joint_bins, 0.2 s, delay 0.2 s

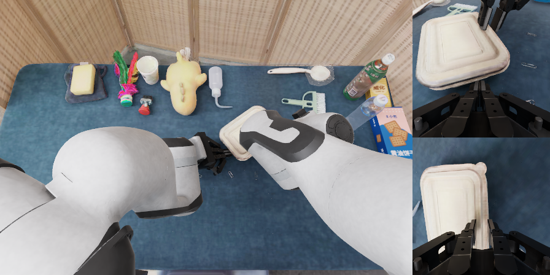R joints 3 15 6 -140 48 166 -37, 522 -187 71, 23 24 -94, -68 -66 -33, 17. L joints -32 30 5 -130 -131 138 116, 489 -73 23, 37 -73 -58, -90 -44 -2, 2. Camera 230 -29 833, 35 3 -93, 12 -99 1

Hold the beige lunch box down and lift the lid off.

128 126 126 129 123 125 132 1 128 128 128 128 128 128 128 0
